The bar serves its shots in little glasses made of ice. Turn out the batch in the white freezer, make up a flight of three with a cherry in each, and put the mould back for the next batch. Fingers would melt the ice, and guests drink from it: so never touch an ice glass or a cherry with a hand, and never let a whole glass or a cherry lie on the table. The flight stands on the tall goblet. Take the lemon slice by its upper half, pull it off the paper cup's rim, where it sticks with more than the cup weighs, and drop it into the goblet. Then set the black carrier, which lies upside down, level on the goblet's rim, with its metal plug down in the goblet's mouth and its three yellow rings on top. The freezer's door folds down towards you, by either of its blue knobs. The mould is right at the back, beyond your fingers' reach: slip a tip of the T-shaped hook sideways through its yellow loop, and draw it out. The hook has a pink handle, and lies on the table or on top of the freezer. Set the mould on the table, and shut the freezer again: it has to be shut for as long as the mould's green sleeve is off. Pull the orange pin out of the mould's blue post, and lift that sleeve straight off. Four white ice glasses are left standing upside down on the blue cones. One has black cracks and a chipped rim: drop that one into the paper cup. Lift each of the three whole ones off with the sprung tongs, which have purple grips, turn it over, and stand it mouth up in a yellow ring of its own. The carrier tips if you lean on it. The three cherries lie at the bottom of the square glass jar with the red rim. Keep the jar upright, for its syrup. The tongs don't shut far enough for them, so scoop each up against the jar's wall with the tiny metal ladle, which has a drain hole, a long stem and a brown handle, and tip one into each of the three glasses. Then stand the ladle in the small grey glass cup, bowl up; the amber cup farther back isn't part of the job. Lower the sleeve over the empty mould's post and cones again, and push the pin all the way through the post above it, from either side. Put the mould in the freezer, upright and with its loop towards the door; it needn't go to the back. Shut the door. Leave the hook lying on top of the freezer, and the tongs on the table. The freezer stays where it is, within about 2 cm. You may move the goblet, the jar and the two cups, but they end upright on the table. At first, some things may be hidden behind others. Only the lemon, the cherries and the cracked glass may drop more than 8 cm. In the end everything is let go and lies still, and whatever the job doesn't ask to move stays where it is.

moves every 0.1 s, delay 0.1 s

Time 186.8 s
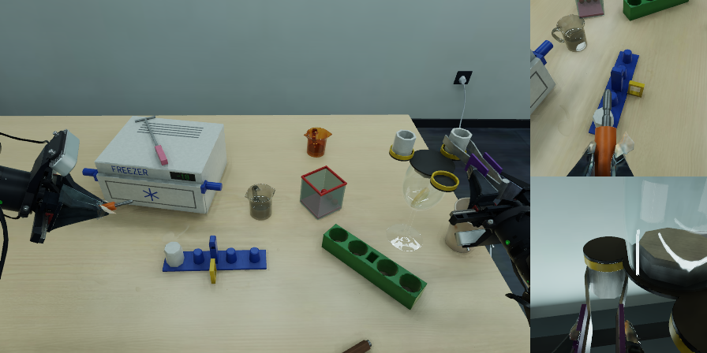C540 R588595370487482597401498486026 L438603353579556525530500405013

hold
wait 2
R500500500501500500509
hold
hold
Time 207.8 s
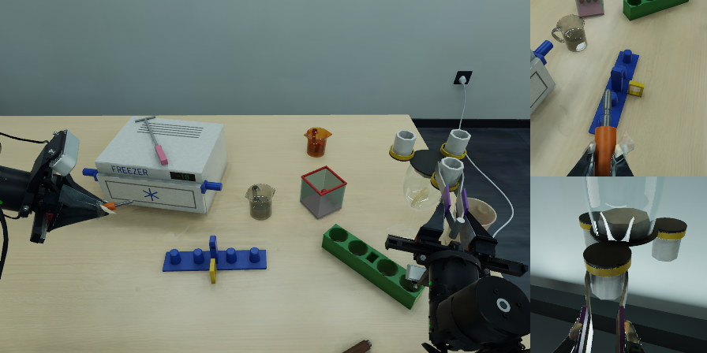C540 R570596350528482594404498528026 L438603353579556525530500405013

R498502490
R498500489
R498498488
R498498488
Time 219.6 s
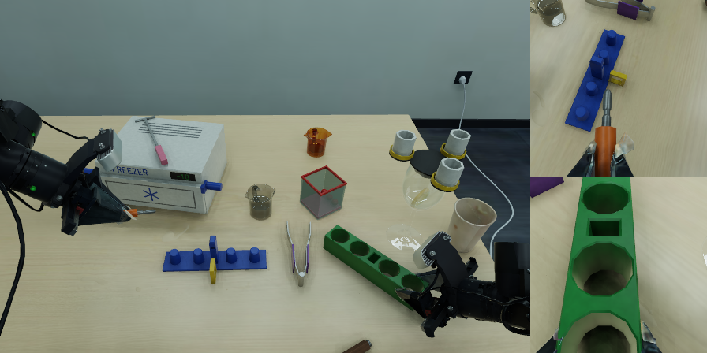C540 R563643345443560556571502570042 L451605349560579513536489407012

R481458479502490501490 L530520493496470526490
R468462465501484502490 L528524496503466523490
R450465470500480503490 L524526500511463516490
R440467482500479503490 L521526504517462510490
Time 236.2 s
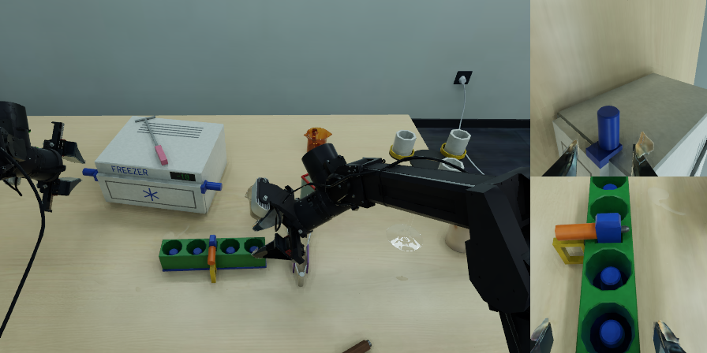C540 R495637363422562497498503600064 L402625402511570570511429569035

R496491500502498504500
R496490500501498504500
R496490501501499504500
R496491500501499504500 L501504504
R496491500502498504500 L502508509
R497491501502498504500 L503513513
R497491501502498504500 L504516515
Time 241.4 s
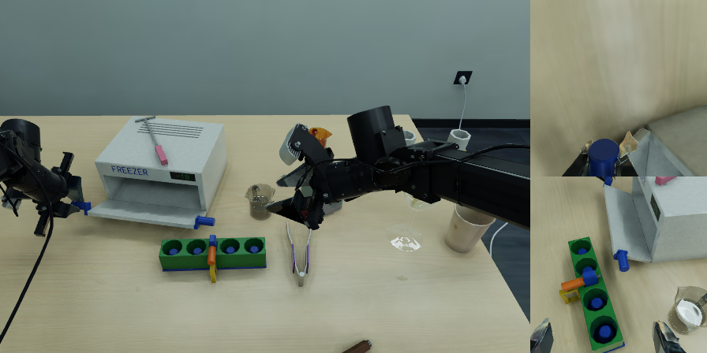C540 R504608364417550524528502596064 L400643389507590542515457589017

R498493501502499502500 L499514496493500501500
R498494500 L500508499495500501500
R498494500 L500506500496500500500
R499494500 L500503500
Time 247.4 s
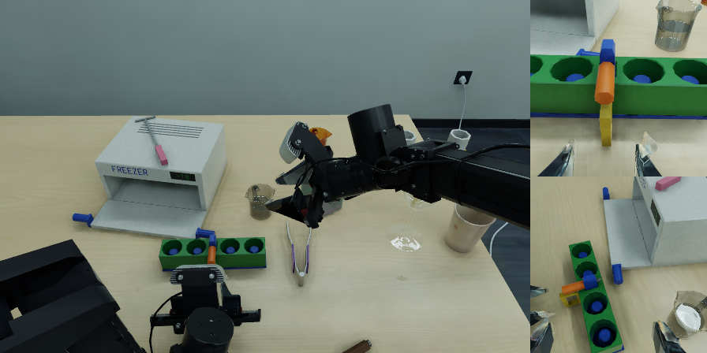C540 R503607364416548523527501596064 L476642345498530595600499503039

hold
hold
L499502507
L499503514
L500505520
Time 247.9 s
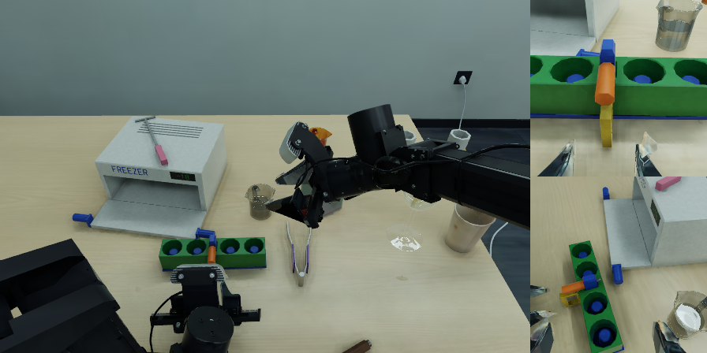C540 R503607364416548523527501596064 L475642347497530595600499503039

L501506522501501500500
L502505520
L502503518
L502501510
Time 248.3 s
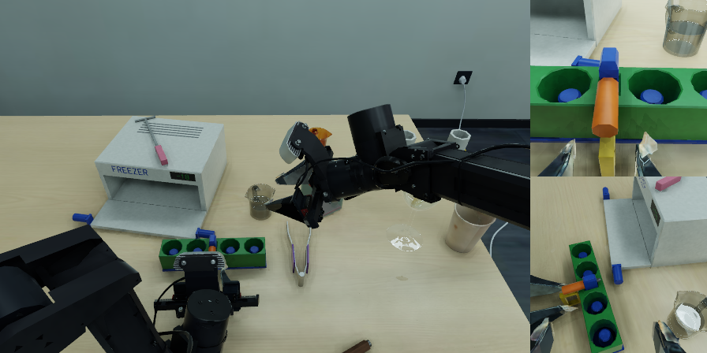C540 R503607364416548523527501596064 L475644355497530595600500503039

L501501504
hold
hold
L501500501500500500461
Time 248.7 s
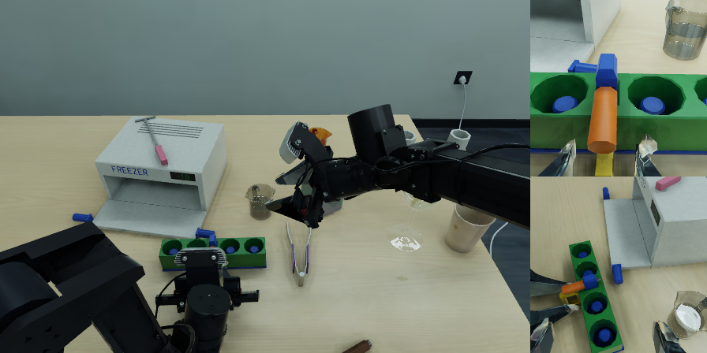C540 R503607364416548523527501596064 L475645356497530595600500503039

L501500501500500500461
L501500501500500500475
L500501500500500500493
L500501500500500500493
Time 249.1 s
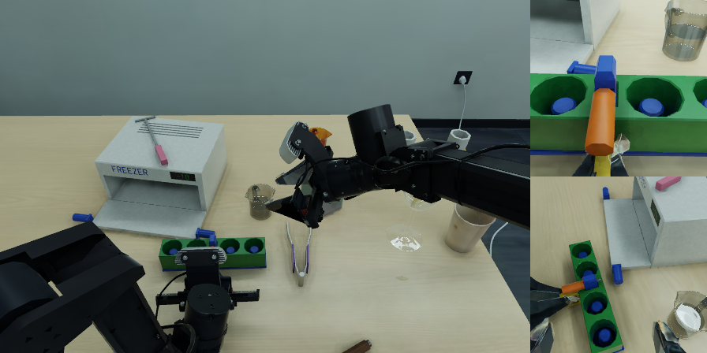C540 R503607364416548523527501596064 L475644356498529596600500503008

L500501500500500500493
hold
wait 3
L500491500
L501482500
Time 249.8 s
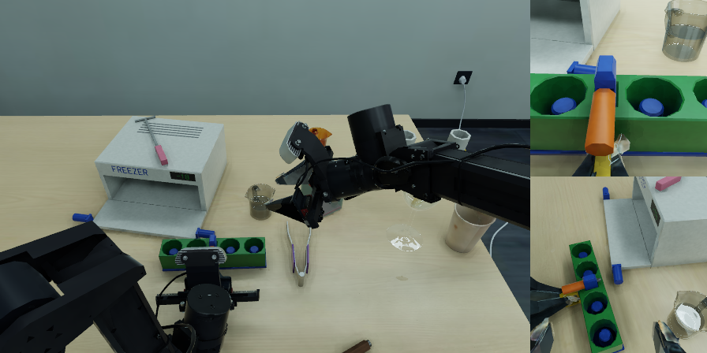C540 R503607364416548523527501596064 L475644356498530595600500503008

L499468501
L499456503
L487451512504501498493
L475454520503503498493
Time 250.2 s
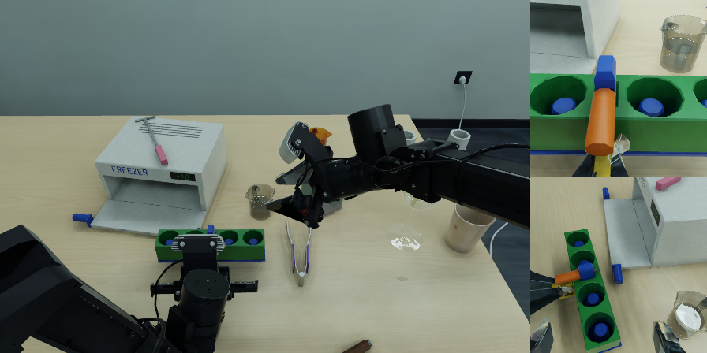C540 R503607364416548523527501596064 L474633356500532595600501500008

L463461528503505499493
L459467532503507500493
L458474535504508499493
L458478536505508499493
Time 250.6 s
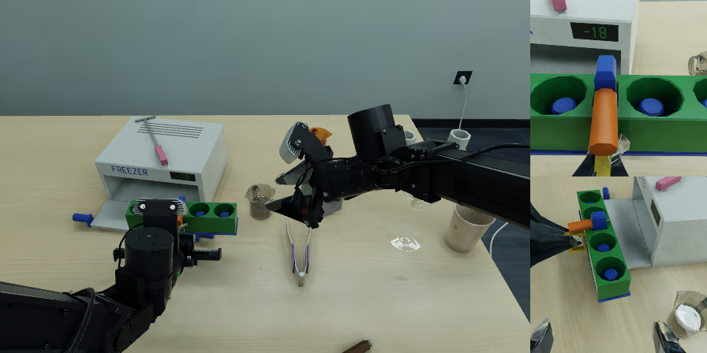C540 R503607364416548523527501596064 L456626366504534594600501495008

L458484537505509499493
L459491537505510500493
L468500531506509500493
L476504526507508500493
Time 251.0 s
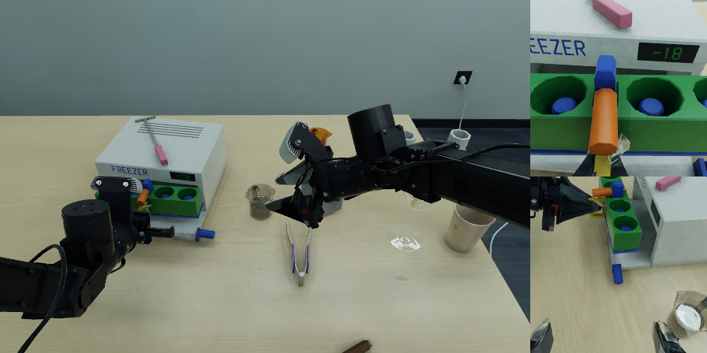C540 R503607364416548523527501596064 L437629378511536593599499489008

L491505517508506500493
L500505512510505500493
L505500509510504500493
L504497506510503500493
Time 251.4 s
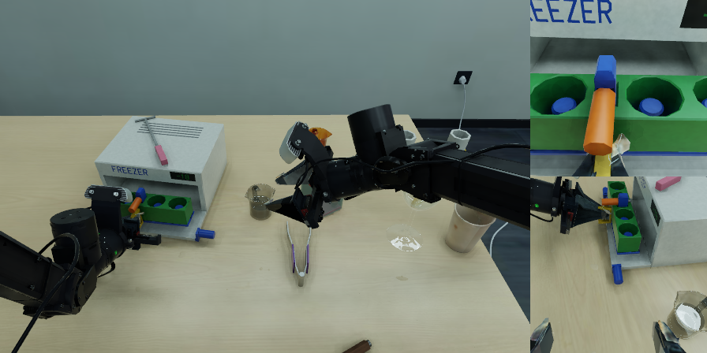C540 R503607364416548523527501596064 L435639381516536592599498483008

L502492506510502500493
L502492506510502500493
L501493505506501500493
L500495503502499500493
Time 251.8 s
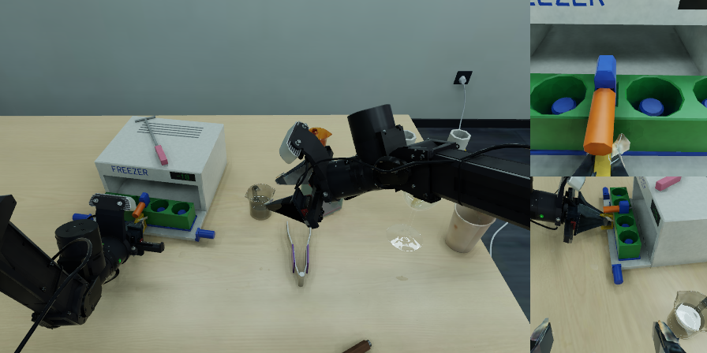C540 R503607364416548523527501596064 L435641382517531594598500482008

L499495502
L499494502
L499494502
L499495502
L499495502
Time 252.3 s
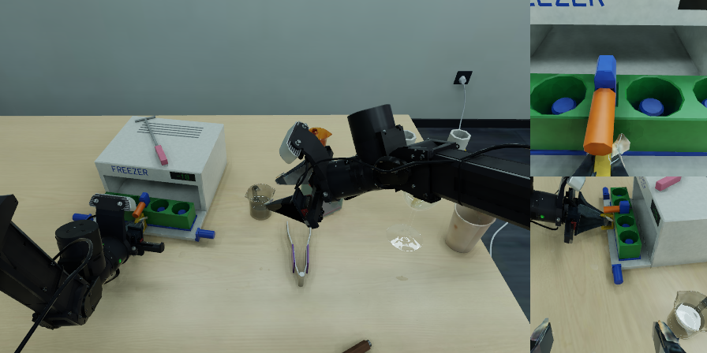C540 R503607364416548523527501596064 L435641382517531594598500483008

L499495502
L499495502
L499495502
L499495502
L499495502
L499495502
L499496502
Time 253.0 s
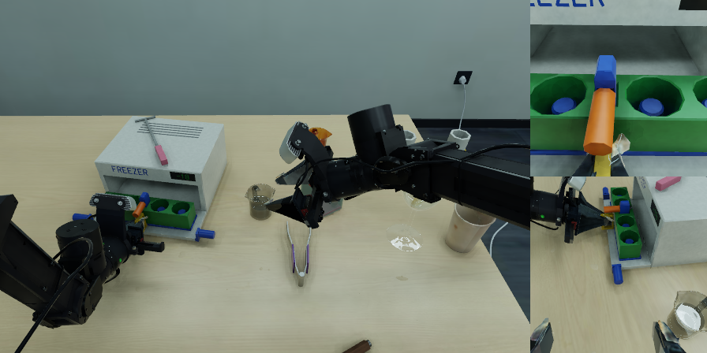C540 R503607364416548523527501596064 L435641382516531594599500483008

L499496501
L499495501
L499495501
L499496501
L499496501
L499495501
L499495501
L499496501
L499496501
L499495501
L499495501
L499496501
L499496501
L500498503
L501501504503499500493
L502501510503499500493
L503499514
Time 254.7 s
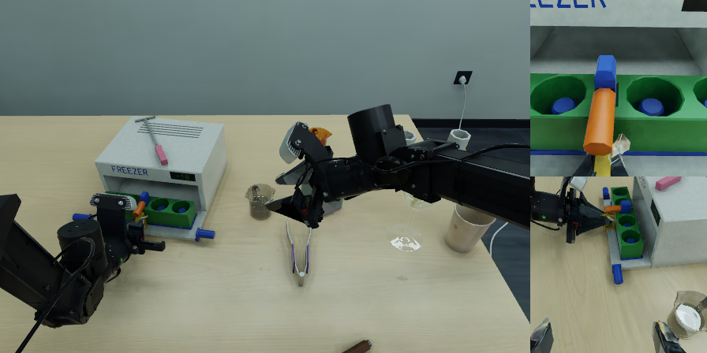C540 R503607364416548523527501596064 L435641384515529594599500484008

L503499515
L504499515
L505499519
L506499522
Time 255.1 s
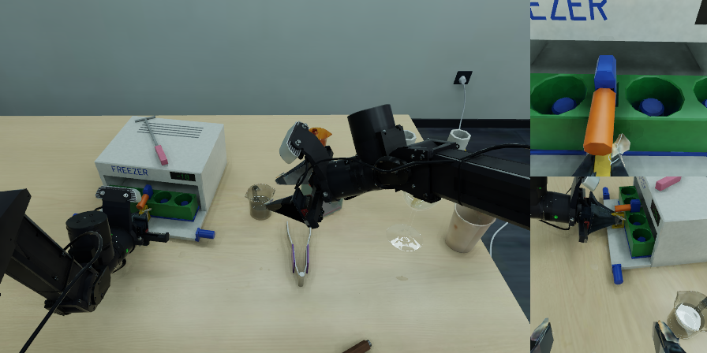C540 R503607364416548523527501596064 L436641390514529595599500485008

L506499524
L506498524
L507498524
L507498524
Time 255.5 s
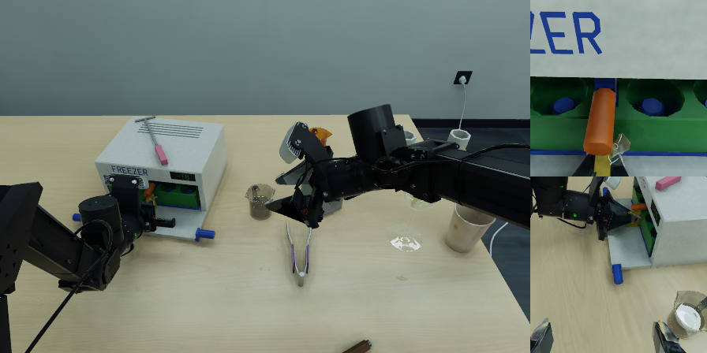C540 R503607364416548523527501596064 L437641399514530594599500485008

L507498522
L506498520
L504499512
L503499505
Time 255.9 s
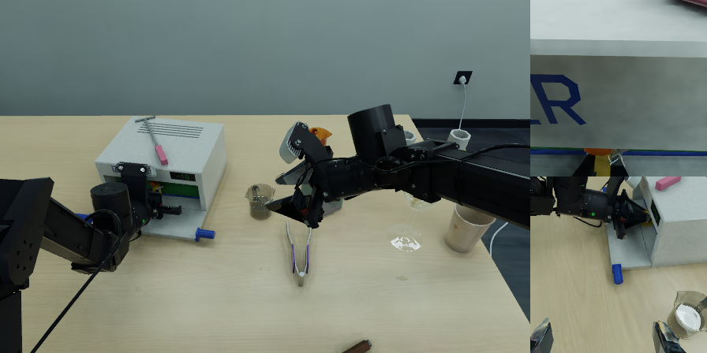C540 R503607364416548523527501596064 L439641406515530594599500485008

L502498501
L502499501
L502499501
L502499501
L502499501
L502499501
L502499501
L502499500
L501499500
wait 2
L501499500501501500523
L501499500501501500523
L501499500501501500517
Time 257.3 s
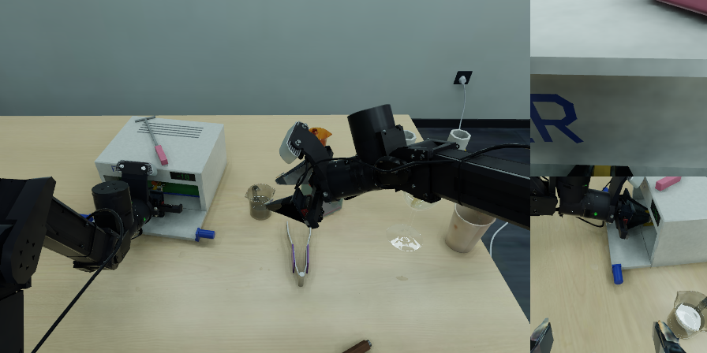C540 R503607364416548523527501596064 L439640407515528595599500485026

hold
L501502499
L500503499
L500503499
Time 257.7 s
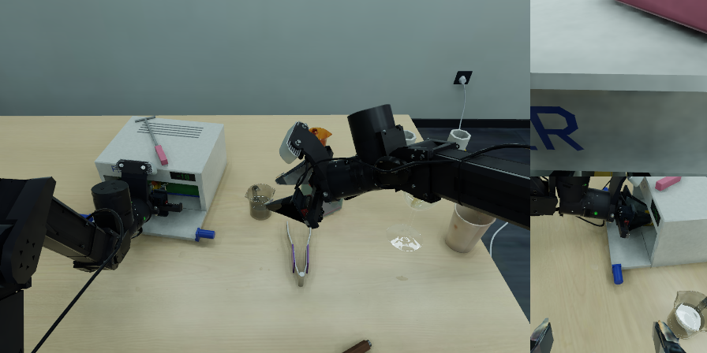C540 R503607364416548523527501596064 L439640407515528595599500484029

L500503499
L500502499
L498500490
L497498481
L494494470
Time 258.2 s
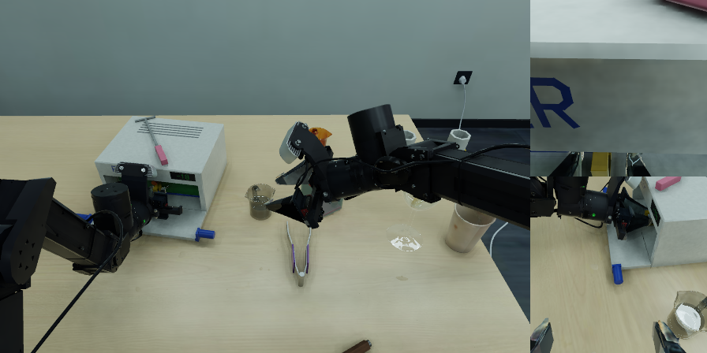C540 R503607364416548523527501596064 L439642403515530594599500484029

L492490465
L487489468497495495500
L482490473492490490500
L476489484486483483500
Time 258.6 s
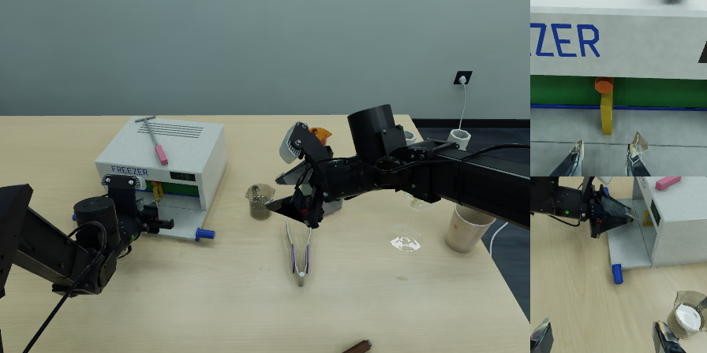C540 R503607364416548523527501596064 L436636392513531594599495488029

L471493491480478478500
L468497494477475476500
L467500493476474475500
L467505491475474475500
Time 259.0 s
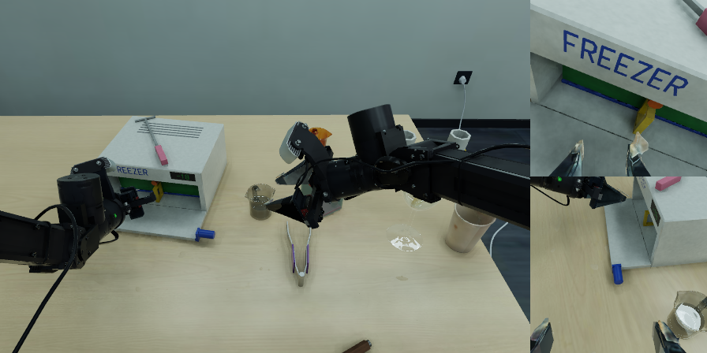C540 R503607364416548523527501596064 L425632391498550587593469520029

L468506489475474475500
L468508488476474475500
L469511488476474475500
L471518487474475474500
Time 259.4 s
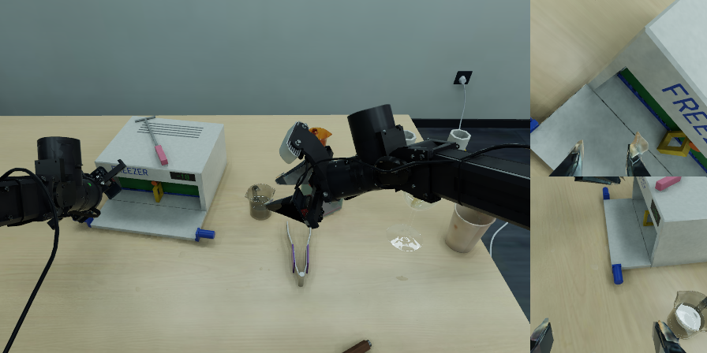C540 R503607364416548523527501596064 L415631390492569572572454552029

L473518486474475473500
L476519485475476473500
L478519484476476474500
L486517485480481479500
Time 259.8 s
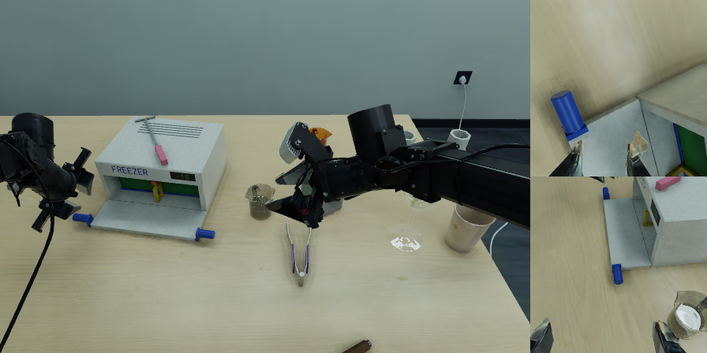C540 R503607364416548523527501596064 L402636388501589547531456584029

L492513486484486484500
L496507490491492492500
L499503492495497498500
L499502494497499500500
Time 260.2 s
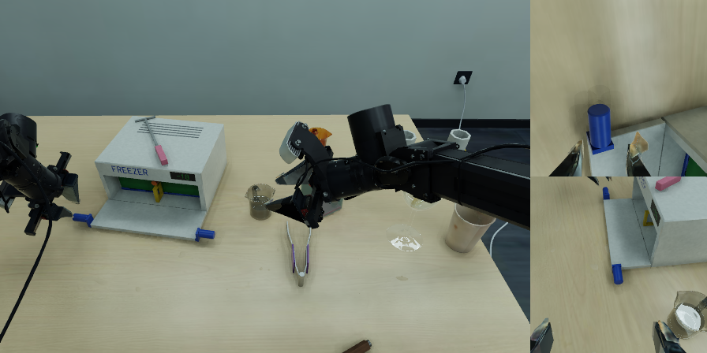C540 R503607364416548523527501596064 L399638386506593537516462591029

L499501495
L500502495
L500502494
L500503494497499500500
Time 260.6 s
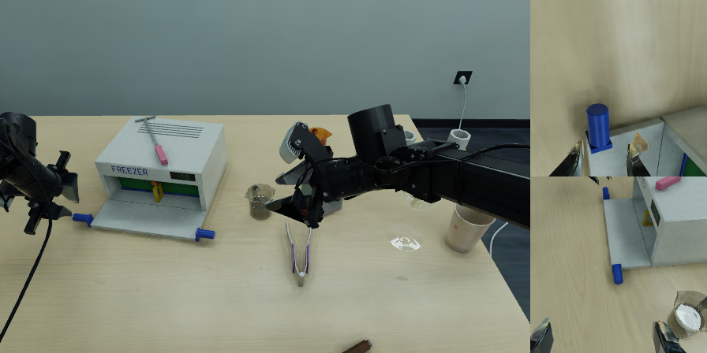C540 R503607364416548523527501596064 L399638386506593537516462591029

L500503494497499500500
L500503494497499500500
L500503494
L500503494
L500502495
L501502497
L500501498
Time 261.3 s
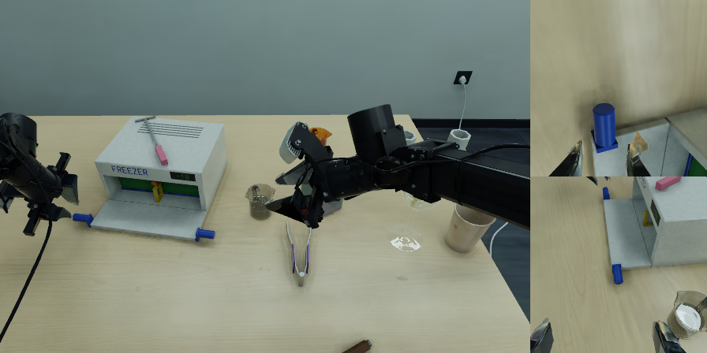C540 R503607364416548523527501596064 L399638385506593536516464592029

hold
L500501498
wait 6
L500506502
L501512504
L501518507
L502521509
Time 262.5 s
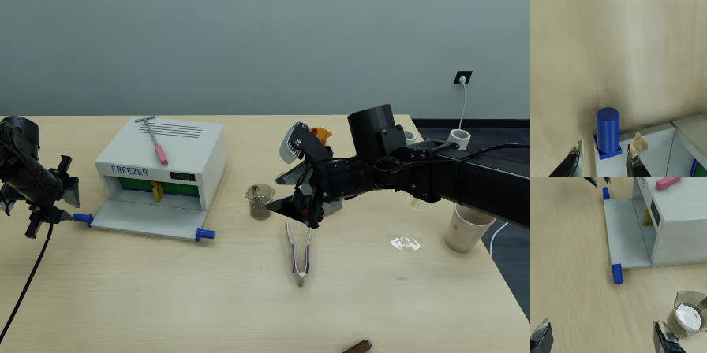C540 R503607364416548523527501596064 L399642386506594535515465592029

L502518509
L501516508
L500509505
L500504503
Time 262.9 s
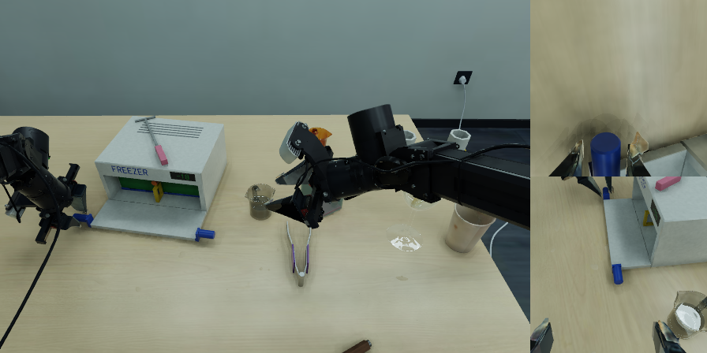C540 R503607364416548523527501596064 L400648388506594535515465592029

L500500502
hold
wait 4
L500500501500500500482
L500500501500500500482
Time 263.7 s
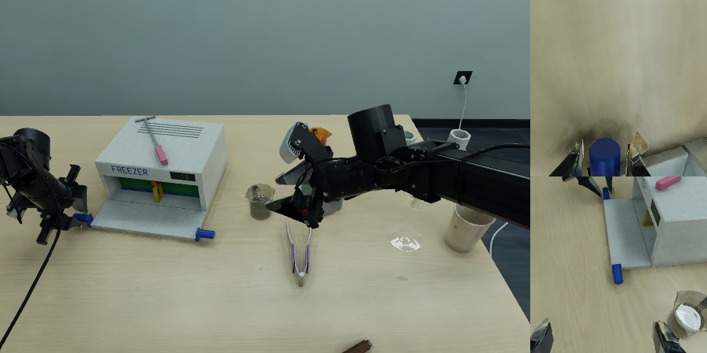C540 R503607364416548523527501596064 L400648388506594535515465592022

L500500500500500500489
L500500500500500500495
L500500500500500500495
L500500500500500500495
L500500500500500500505
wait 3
L500491501504500499500
L501482502508500498500
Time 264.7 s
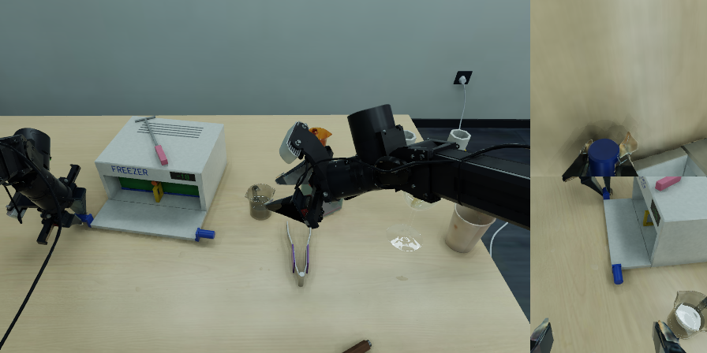C540 R503607364416548523527501596064 L400648388506593536515464592017

L502472507512501497500
L502463511514501497500
L504461518516501497500
L506464524517501496500
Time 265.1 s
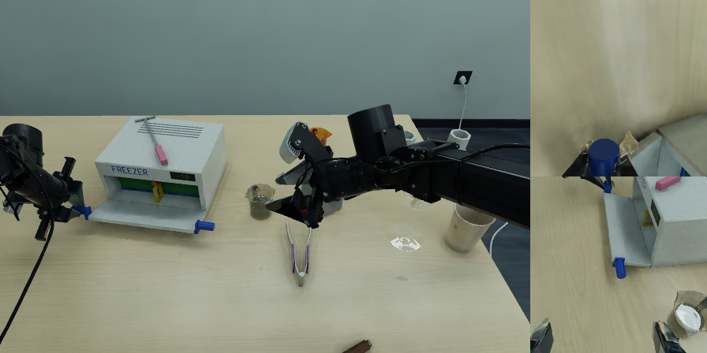C540 R503607364416548523527501596064 L400641391508588547514453587017

L506469530517501496500
L507470537519501496500
L508475540520500496500
L507483539519500497500
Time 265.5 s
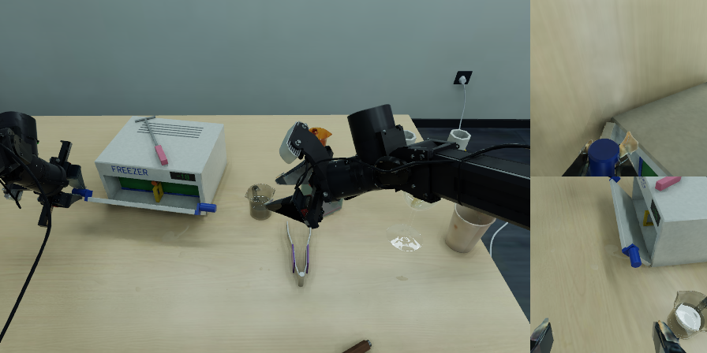C540 R503607364416548523527501596064 L402633400511579561513438578017

L504492528513500498500
L503497520508500499500
L502499514506500499500
L502500512505500499500
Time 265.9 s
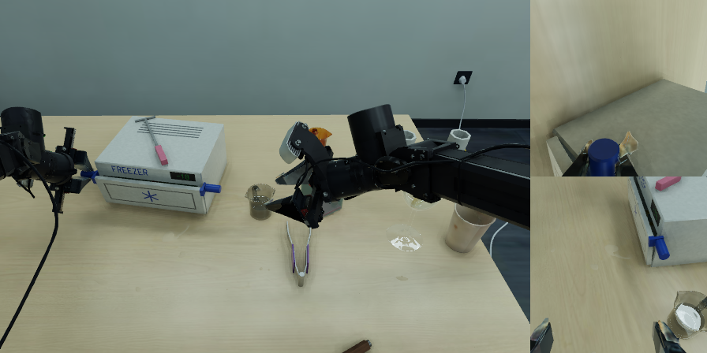C540 R503607364416548523527501596064 L403632407512571570512430570017

L501500508504500499500
L500500504
L500500504
L500500504
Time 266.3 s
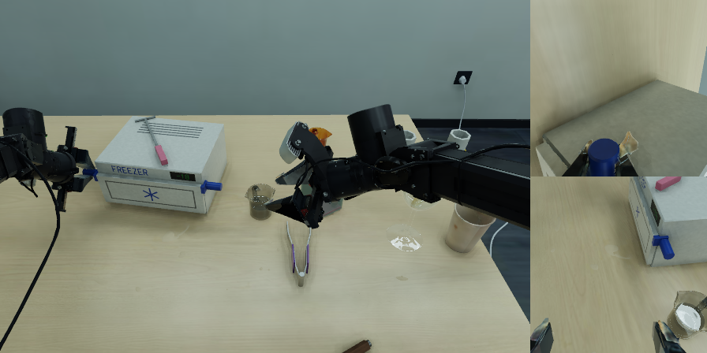C540 R503607364416548523527501596064 L403632408512570571511428569017

L500500504
L500500504
L500500504
L500500504
L500500504502500500518
L500500504502500500518
L501500502501501500512
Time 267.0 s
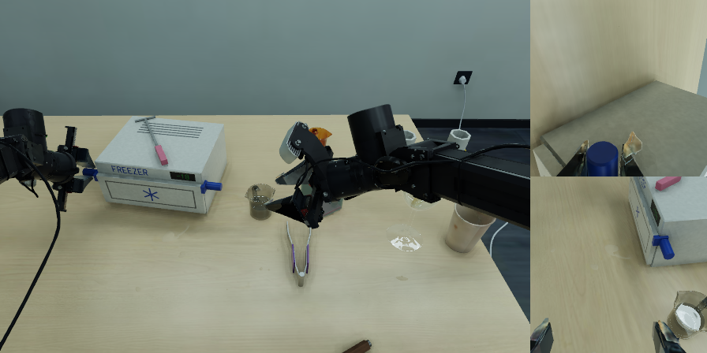C540 R503607364416548523527501596064 L403632409512569571511428568032

hold
hold
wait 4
L499493494
L497486487
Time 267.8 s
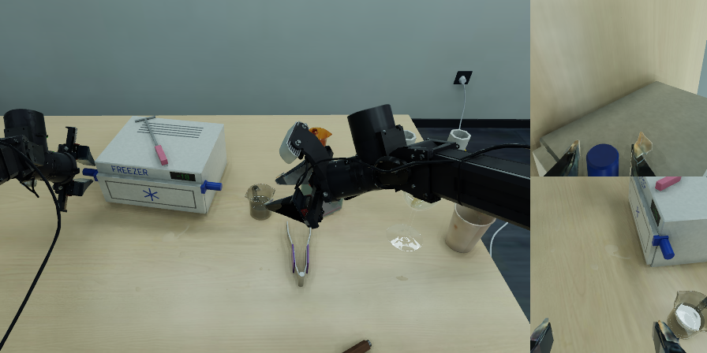C540 R503607364416548523527501596064 L403633409512569571511428568033

L498480475501503501500
L498476466502506503500
L507485452504514508500
L517495441506522512500
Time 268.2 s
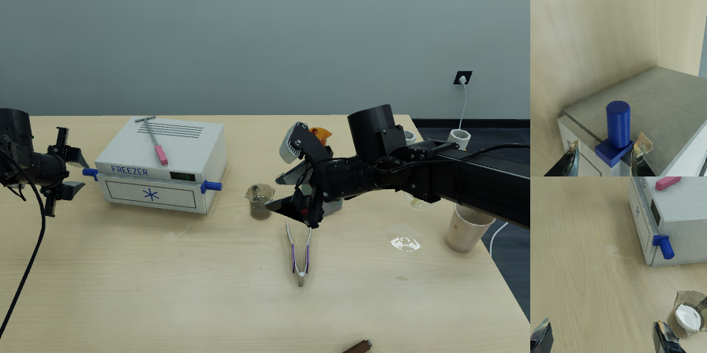C540 R503607364416548523527501596064 L404627396515569571519428566033

L528498439507527514500
L535497442508529515500
L541497446509530515500
L545499447508530515500
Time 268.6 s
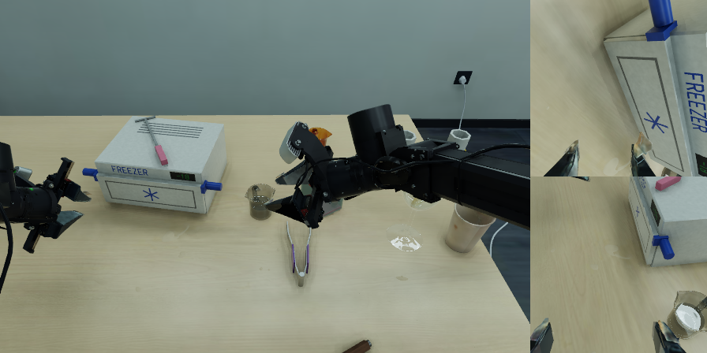C540 R503607364416548523527501596064 L416627372527568568551430549033

L549501449508529515500
L551502449508529515500
L553504450507529514500
L553505452506529514500
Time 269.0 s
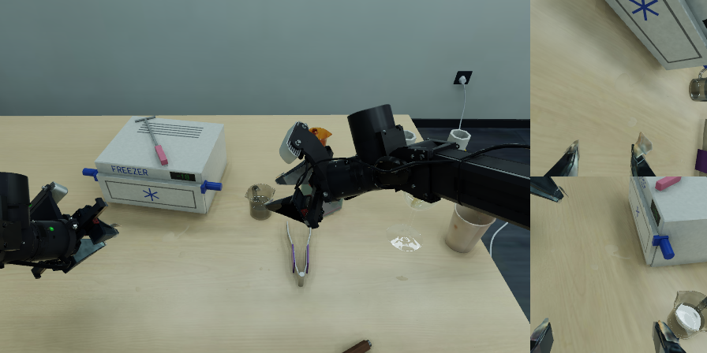C540 R503607364416548523527501596064 L436627354539568562577439519033

L554507453506528514500
L554508454506527515500
L555509456506527515500
L555509458506527515500
